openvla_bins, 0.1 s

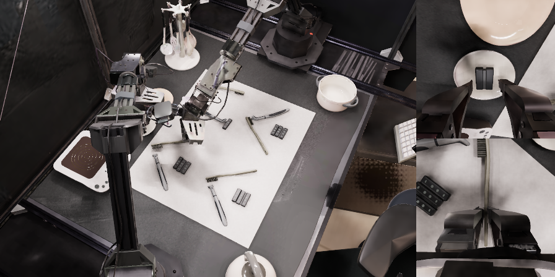R -68 2 1162, -31 58 75, -17 -82 55, 3. L -208 -57 1200, -4 69 72, 97 19 -13, 37. Camera 989, 0 -56 -83

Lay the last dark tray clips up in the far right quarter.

128 128 128 128 128 128 0 128 129 130 128 128 128 172
